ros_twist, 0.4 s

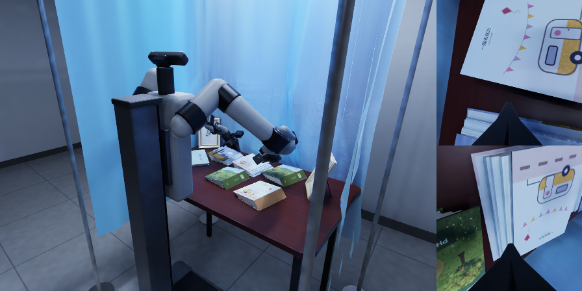R 494 -135 73, 28 56 -78, 14 78 61, 0. L 530 55 77, 35 -52 -78, -93 -9 -35, 0. Camera -636 -760 626, 72 60 -34, 64 -77 0

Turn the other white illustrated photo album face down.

right_twist: {linear: {x: 0.008, y: -0.001, z: 0.001}, angular: {x: 0.02, y: 0.02, z: 0.00}}
right_gripper: {position: 0.000}
left_twist: {linear: {x: 0.000, y: -0.002, z: -0.002}, angular: {x: -0.02, y: 0.02, z: -0.03}}
left_gripper: {position: 0.000}
